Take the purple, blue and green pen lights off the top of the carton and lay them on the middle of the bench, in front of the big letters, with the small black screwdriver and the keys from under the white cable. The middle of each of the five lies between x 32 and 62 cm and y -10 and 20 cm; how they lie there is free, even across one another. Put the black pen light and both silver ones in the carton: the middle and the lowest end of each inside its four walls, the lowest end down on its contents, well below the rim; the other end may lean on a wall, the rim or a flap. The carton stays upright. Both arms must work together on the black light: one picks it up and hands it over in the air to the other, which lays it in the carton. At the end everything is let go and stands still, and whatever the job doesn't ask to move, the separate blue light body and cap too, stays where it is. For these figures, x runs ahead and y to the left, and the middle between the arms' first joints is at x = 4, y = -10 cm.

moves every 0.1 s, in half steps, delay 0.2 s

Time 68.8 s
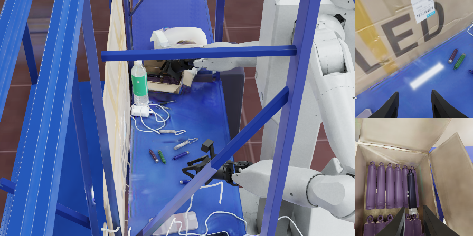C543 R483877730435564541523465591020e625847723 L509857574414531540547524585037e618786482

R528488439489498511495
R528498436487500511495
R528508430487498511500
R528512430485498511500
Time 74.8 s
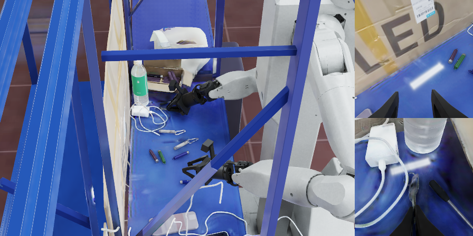C543 R491891687423560521527501596003e639849700 L509857574414531540547524585037e618786482

R561494484
R541464476500498502497
R522434473502496506497
R511440457500484506497
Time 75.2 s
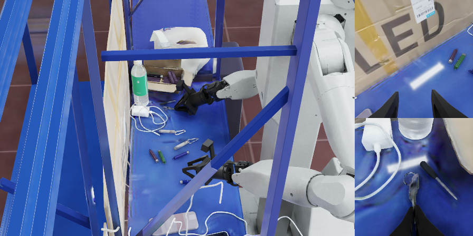C543 R500890686424561523528499596003e645846701 L509857574414531540547524585037e618786482

R509460440500474506497e512490527
R516488433500466502497e508490543
R520498439502466500497
R520498437502464500497
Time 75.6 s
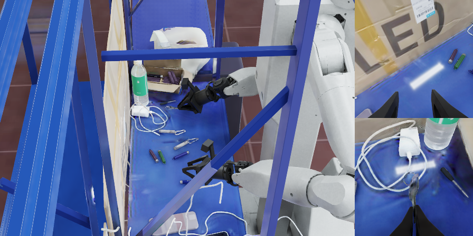C543 R503881676420559512516501599003e649845703 L509857574414531540547524585037e618786482

R516492437502464500497
R516494435500462500497
R512490437500462502497
R510490438502464504497
